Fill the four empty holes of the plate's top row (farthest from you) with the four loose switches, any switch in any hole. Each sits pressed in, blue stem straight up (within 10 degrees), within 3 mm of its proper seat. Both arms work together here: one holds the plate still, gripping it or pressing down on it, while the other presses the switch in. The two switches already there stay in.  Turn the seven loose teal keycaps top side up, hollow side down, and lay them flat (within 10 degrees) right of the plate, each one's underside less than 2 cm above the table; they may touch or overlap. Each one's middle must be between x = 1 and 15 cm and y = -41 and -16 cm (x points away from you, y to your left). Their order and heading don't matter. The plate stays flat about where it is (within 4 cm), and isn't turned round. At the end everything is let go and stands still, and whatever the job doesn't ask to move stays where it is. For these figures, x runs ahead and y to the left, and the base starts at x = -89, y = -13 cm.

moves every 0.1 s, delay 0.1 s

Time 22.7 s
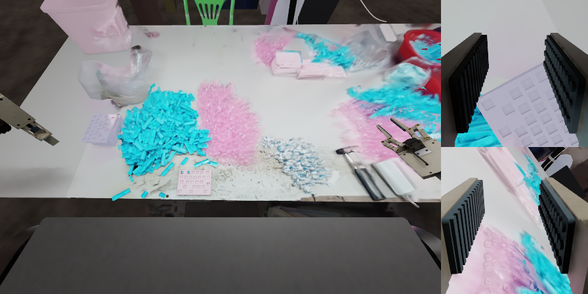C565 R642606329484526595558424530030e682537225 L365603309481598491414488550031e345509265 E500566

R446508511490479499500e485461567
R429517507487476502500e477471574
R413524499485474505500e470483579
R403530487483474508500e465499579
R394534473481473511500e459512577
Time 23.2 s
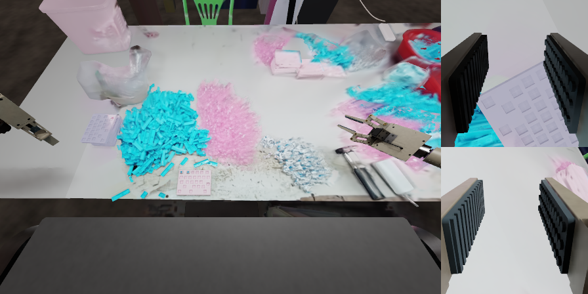C565 R600615331440544567537441572030e668523265 L365603309481598491414488550031e345509265 E500566

R393533459479475513500e457524570
R397528448478477513500e456532560
R402520441479479514500e456538550
R414511439480483514500e459540539
R428504442482485512500e464537528
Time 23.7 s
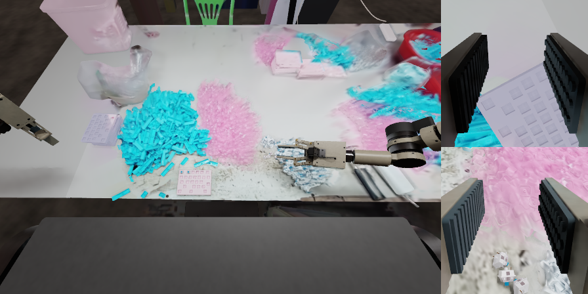C565 R550627306412543521513478597030e648535294 L365603309481598491414488550031e345509265 E500566

R443499451485488510500e470532519
R459496462489492508500e477525513
R478497478494496505500e488515506
R492499492497499502500e496506502
R498500499
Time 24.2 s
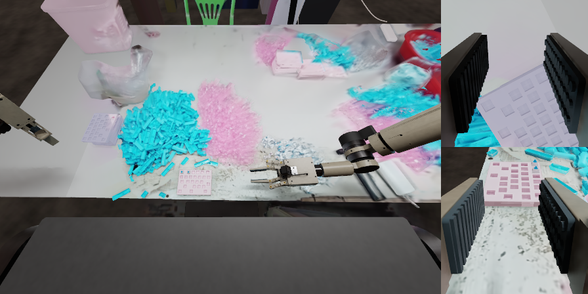C565 R528627286405531499499500600030e635548303 L365603309481598491414488550031e345509265 E500566

hold
hold
hold
L501503506502501501500e502500503
L507510520506504504500e510500512
L521519535510508507500e521502525
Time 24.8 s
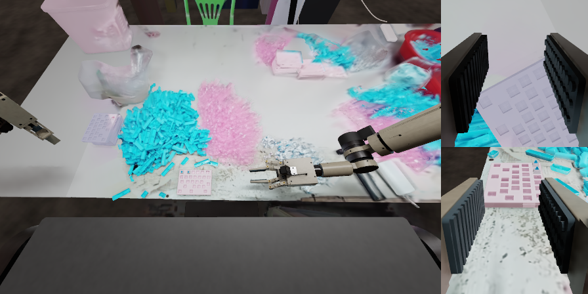C565 R527627286405531499499500600030e634549303 L366605313478597497416483552031e349511269 E500566

L541529544513513506500e530506536
L569539545515519501500e538513543
L600549532513524494500e543523546
L629556507509528486500e547532545
L643554475503527478500e547538539
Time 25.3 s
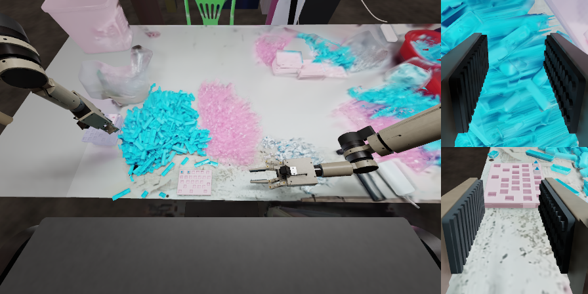C565 R527627286405531499499500600030e634549303 L404625333485595528435470570031e365517287 E500566

L641544445496524475500e543541531
L626529429492521475500e539541524
L594514432491516479500e528532514
L554505454494509488500e518520507
L518502482498503496500e507508503
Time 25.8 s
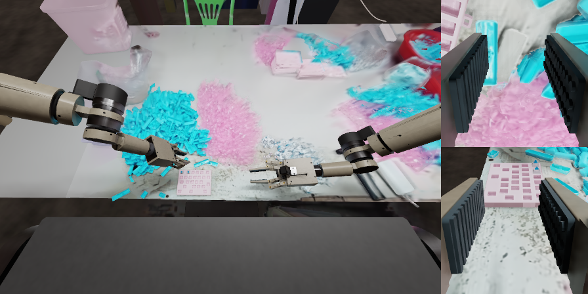C565 R527627286405531499499500600030e634549303 L470641303537592516460500592031e385536301 E500566

L503501497
hold
hold
hold
L503504501
L507508503499500501500
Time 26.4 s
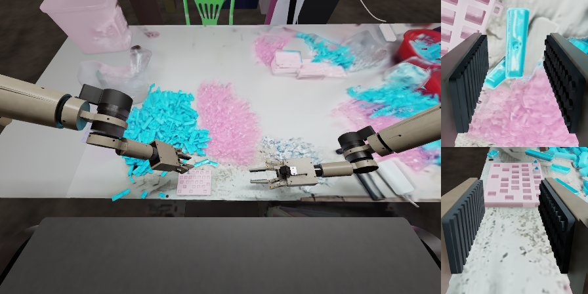C565 R527627286405531499499500600030e634549303 L471641303538591516461500592031e387538301 E500566

L505506502
L505506502
L508509503500502500500
L506507502
L505506502
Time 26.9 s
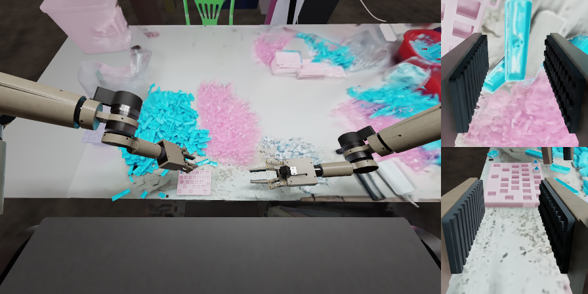C565 R527627286405531499499500600030e634549303 L475645304537592515462500593031e391540302 E500566

L507509503500501501500
L505506502
L506506502
L508509503
L505506501499501501500
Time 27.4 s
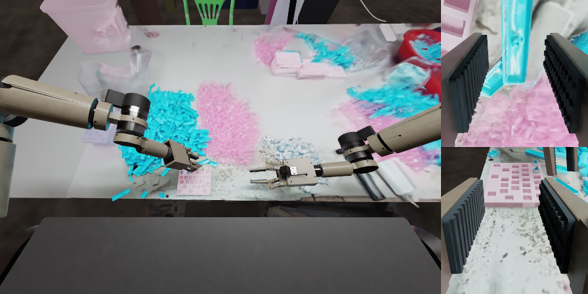C565 R527627286405531499499500600030e634549303 L478650306537592514463500593031e395543303 E500566

L505506502
L507509504
L505506501
L502504500
L500504500
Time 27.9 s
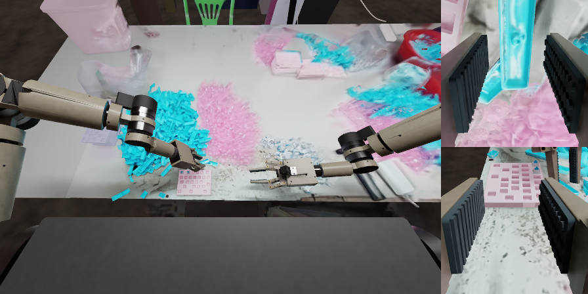C565 R527627286405531499499500600030e634549303 L481653307536592513464501593031e398546303 E500566

L500504500
L500504500
L500505500
L500505500
L500502499500501500483
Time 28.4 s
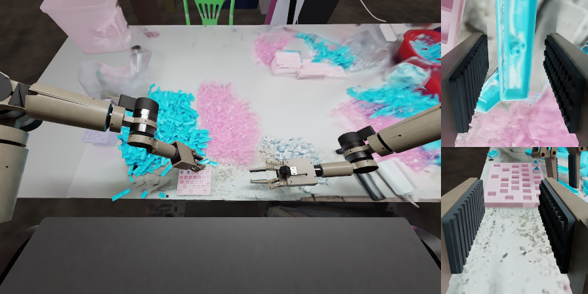C565 R527627286405531499499500600030e634549303 L481655307536592513464501593031e398548303 E500566

L500500500500501500483
L500500500500500500488
hold
hold
hold
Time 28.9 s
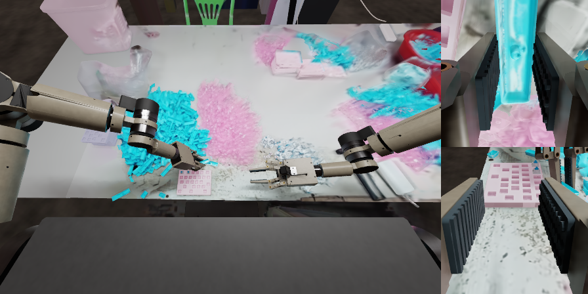C565 R527627286405531499499500600030e634549303 L481655307536592513464501593017e398548303 E500566

L500493500500500500506
L500485500
L500479501
L500475501
L501486501
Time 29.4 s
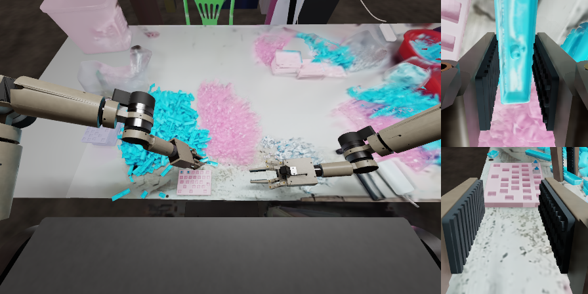C565 R527627286405531499499500600030e634549303 L481647307536592513464501593017e396544303 E500566

L501497501
hold
hold
L501494498501501496500
L503489496502502492500
L503488496502502490500
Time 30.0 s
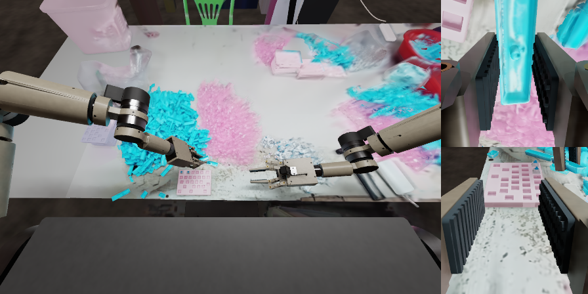C565 R527627286405531499499500600030e634548303 L482644306540590514466501594017e393542303 E500566

L502491497501501493500
R499494500500499502500 L503487495501501491500
R497489500500499503500 L506480492503503485500
R494488500501500504500 L505479491503503484500
R492487499500500504500 L505479490502503483500
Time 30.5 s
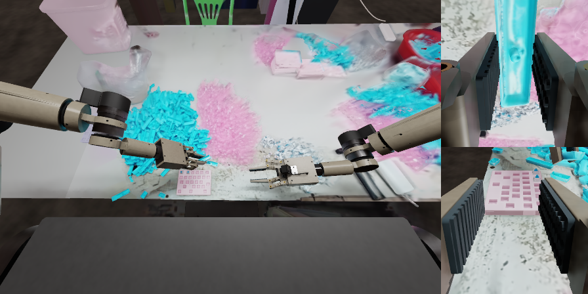C565 R526624286404528498498500600030e634548303 L484636303560579515471504596017e380545301 E500566

R491488500500500504500 L506479491502503483500
R489488500500500504500 L505479491502503484500
R488488499500500504500 L505479490503503484500e468533483
R487488499500500504500 L505480492503502484500e472534481
R487488500500500504500 L506479490502503483500
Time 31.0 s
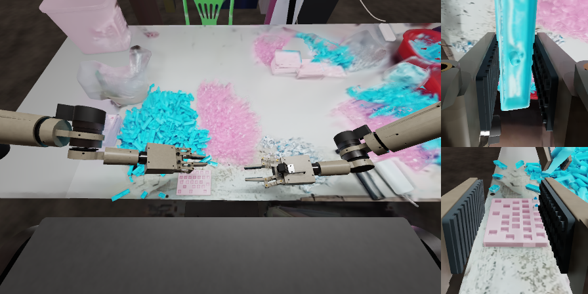C565 R521617286402521498498500600030e633549303 L488623298583554515479506598017e362560293 E500566

R487487500500500504500 L505480490502503484500
R487488499500500504500 L504481492502503485500
R487488499501500504500 L505480491503503484500
R487488500501500504500 L505480491503503484500
R487488499500499505500 L505480491502503485500
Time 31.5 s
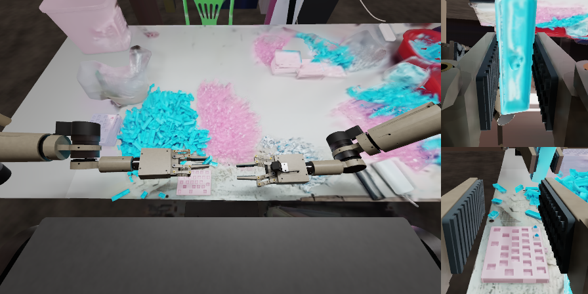C565 R513609285401512498498500600030e630552305 L491610292597521510488506599017e354574284 E500566

R487488499500500505500 L505479491503503484500
R487488500500500504500 L505480491503503484500
R486487499500500504500 L505480491502503484500e507517496
R487488500500500504500 L505480491502503484500e510516499
R487488499500499504500 L505481490503503485500
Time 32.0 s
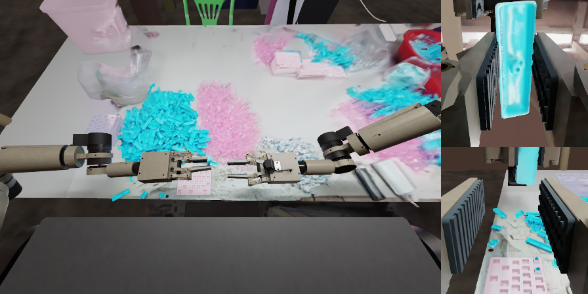C565 R506603285400505498498499600030e626554305 L494599288600492505495503600016e355583280 E500566

R487488499500500504500 L506480490503504484500
R493493500 L504489495501502491500
R498498500 L501499499
hold
hold
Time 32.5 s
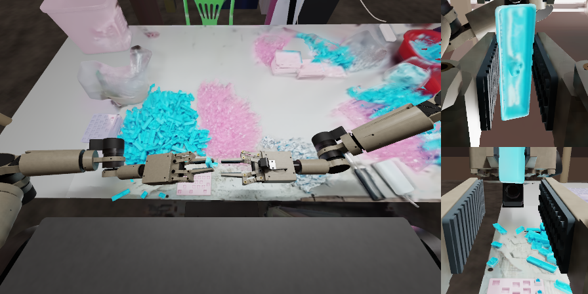C565 R502599285400500498498499600030e623556306 L496592285597475501499500600016e359589280 E500566

hold
R490501500e492503502
R472501499e478509504
R469500498e477510503
R484499498e488505501
R497499500
hold
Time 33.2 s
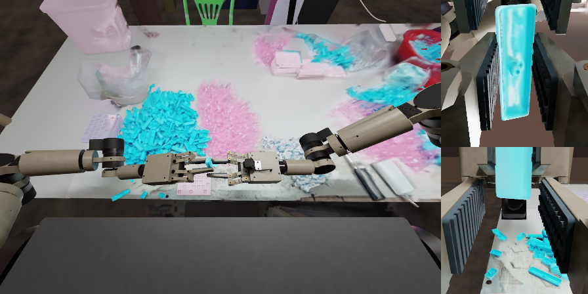C565 R493599285400500498498499600030e616558307 L496592285597475501499500600016e359589280 E500566

hold
hold
R500500500499500500481
R500500500499500500481
R500500500500500500488
R500500500500500500495
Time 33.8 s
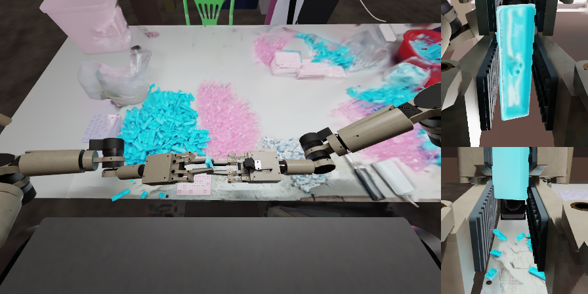C565 R493599285400500498498500600016e616558307 L496592285597475501499500600016e359589280 E500566

R500500500500500500495
hold
R500500500500500500505
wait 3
L500500500500500500515
L500500500500500500515
L500500500500500500511
hold
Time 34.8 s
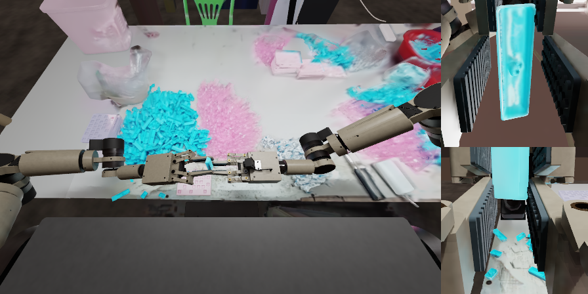C565 R493599285400500498498500600016e616558307 L496592285597475501499500600029e359589280 E500566

hold
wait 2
L494495500
L487490499
L481487500
L477485500
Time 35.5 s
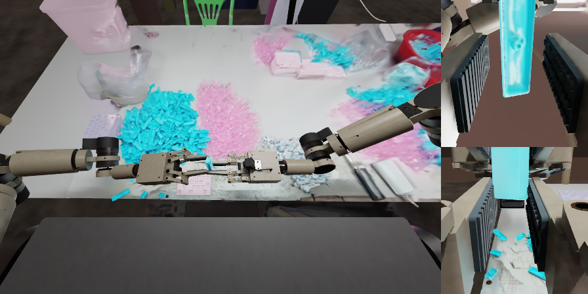C565 R493599285400500498498500600016e616558307 L491589285597475501499500600030e355587279 E500566

L487491500
L497498501
hold
hold
R498504495499499498500e496496501
R494515484498496490500e484482502
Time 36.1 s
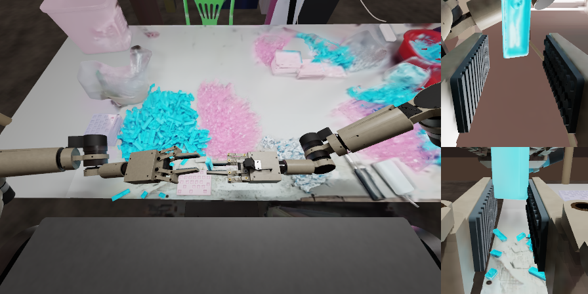C565 R492600284400501498498501600016e613554307 L487586285597475501499500600030e351583277 E500566

R493530472498493480500e470463502
R502547466498492471500e459449498
R521562469499493463500e453441490
R544569482502496460500e451439481
R564568499506500459500e452443473
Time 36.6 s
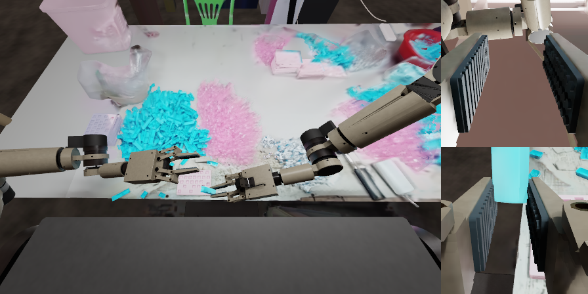C565 R498625270415550487489507599016e597535304 L487586285597475501499500600030e351583277 E500566

R571554514508504462500e459454470
R564535520507506471500e469466473
R543518515505504483500e481480482
R516505507503501493500e493493493
R502500501
